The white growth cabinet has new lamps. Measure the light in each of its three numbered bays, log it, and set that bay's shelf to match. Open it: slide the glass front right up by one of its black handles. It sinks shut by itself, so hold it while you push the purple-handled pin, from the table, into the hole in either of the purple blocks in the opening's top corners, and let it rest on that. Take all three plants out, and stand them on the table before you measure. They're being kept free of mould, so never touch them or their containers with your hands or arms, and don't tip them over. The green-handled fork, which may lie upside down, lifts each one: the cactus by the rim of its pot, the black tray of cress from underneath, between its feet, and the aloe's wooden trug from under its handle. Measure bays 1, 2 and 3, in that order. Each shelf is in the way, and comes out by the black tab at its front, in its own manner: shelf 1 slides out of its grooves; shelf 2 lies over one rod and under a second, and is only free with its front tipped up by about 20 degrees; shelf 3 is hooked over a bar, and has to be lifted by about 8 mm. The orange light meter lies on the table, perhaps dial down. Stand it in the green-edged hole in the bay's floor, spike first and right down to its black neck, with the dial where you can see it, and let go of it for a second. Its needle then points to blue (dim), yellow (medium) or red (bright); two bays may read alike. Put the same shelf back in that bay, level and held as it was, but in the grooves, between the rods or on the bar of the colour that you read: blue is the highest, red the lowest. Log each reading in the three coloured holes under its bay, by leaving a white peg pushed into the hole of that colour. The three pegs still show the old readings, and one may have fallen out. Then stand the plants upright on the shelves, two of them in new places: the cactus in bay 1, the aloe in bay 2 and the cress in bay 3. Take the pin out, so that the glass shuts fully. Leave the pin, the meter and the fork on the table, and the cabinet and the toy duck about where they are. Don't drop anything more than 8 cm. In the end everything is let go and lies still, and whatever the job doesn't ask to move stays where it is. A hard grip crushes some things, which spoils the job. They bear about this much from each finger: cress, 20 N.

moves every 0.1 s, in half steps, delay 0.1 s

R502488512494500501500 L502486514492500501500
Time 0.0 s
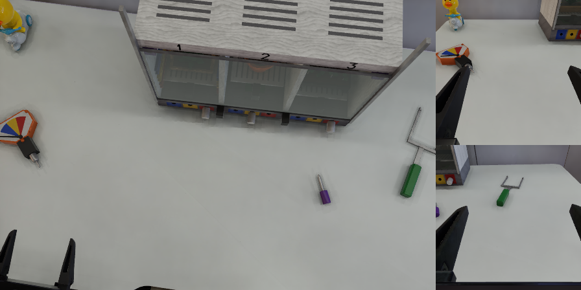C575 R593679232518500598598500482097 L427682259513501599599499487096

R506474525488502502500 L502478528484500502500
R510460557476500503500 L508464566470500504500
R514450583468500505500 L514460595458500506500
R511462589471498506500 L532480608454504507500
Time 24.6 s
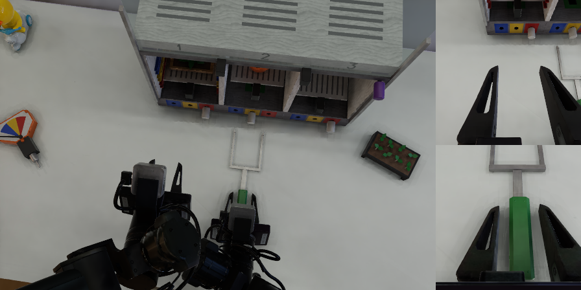C575 R513710281510545589599500489040 L479674289510549586599500489041

hold
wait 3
R497480496500500502500
R493460491503500504500
R502438484
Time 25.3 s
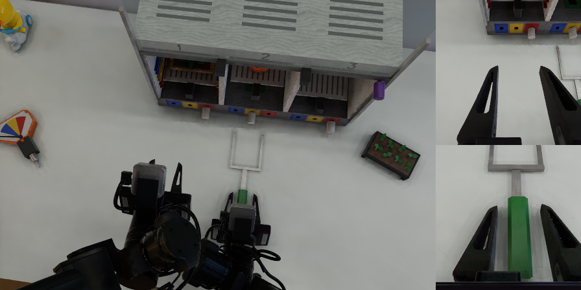C575 R513709280510545589599499489041 L479674289510549586599500489041

R509428480
R557450502498502500500
R597474524496504499500
R629488542496508499500 L515516494498500502500
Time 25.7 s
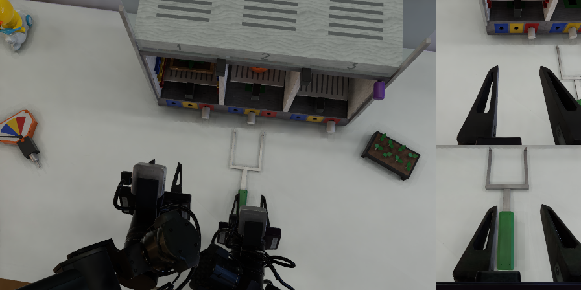C575 R519699279509546589599500490041 L479674289510549586599500489041

R632484543496506503500 L531532489499502504500
R630478544498504502500 L562562479499504506500
R628476544498504502500 L583582472501502506500
R613480540 L602598467503502508500
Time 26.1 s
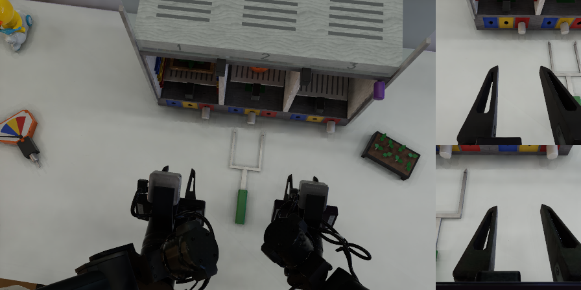C575 R543696288510549587599499489041 L486680286510549587599499489041

R600480536 L612600465505502503500
R564486523500502502500 L608596468
R536492513500500502500 L597592470503502504500
R511496506 L566566480
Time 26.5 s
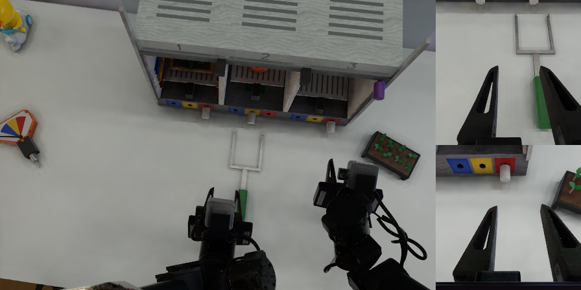C575 R559694294511549586599499488041 L505696280510546588599499489041

R507498503 L540544486
L518518495
L508506499
hold
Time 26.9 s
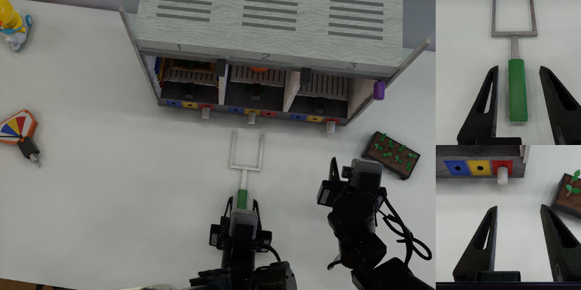C575 R560694295510549586599500488041 L512704278510546588599501489041

hold
L496520513
L489538524500498502500
L487546524
L495540519
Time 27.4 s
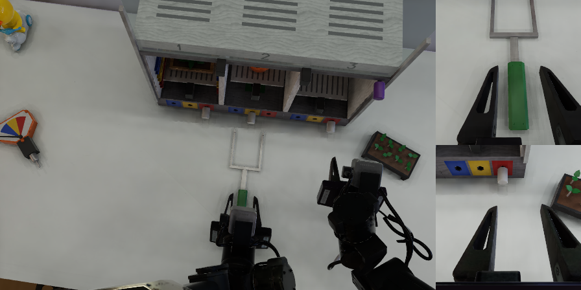C575 R560694295510549586599500488041 L512707280510545589599500489041

L499522508498500500460
L497512505500500500460
L496504503500498500473
L498504502500498502483
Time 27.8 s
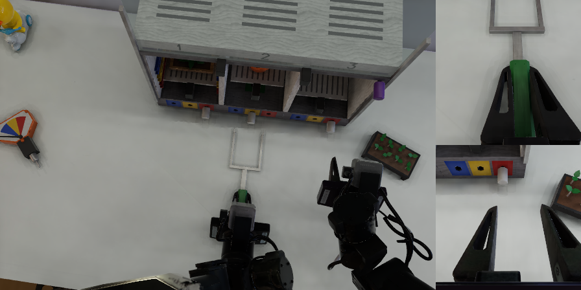C575 R560693295510549586599500488041 L512710281510545589599499489018

L498504500498500502483
L498506500498500502482
L498502500
L500502498
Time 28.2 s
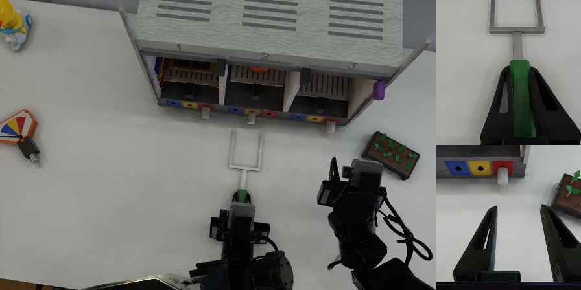C575 R560693295510549586599500488041 L512710281509545589599500490018

L500478502500500500490
L501452504501500496490
L471420506
L445394510501498494490
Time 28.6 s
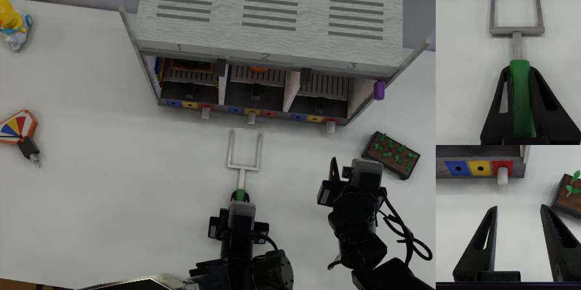C575 R560693295510549586599500488041 L511707281508546588599502489018

L411386513501498494490
L393390516501498492490
L387398517503498492490
L393404516503498492490
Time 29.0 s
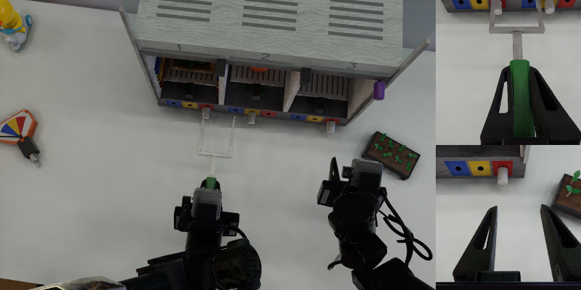C575 R560693295510549586599500488041 L494689284508547588599503490018

L424428531503498492490
L450448548503498493490
L484472569501496494490
L504486582501498494490
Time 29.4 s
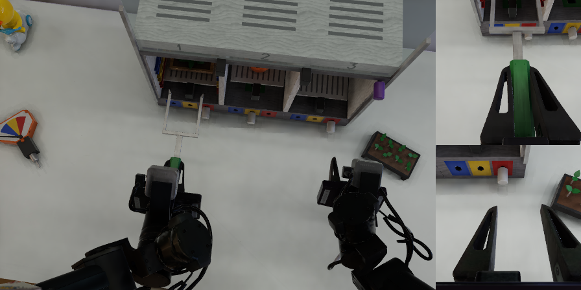C575 R560693295510549586599500488041 L481678291509546588599502489018

L512490567
L511494545
L509494519
L507492507
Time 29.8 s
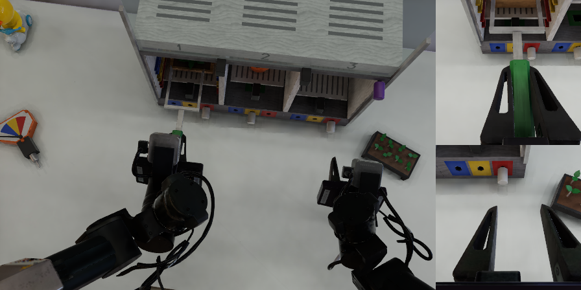C575 R560693295510549586599500488041 L483678302508546588599501490018

L502492502
L502490502
L502490502
L502490502
L502492502
L500494502
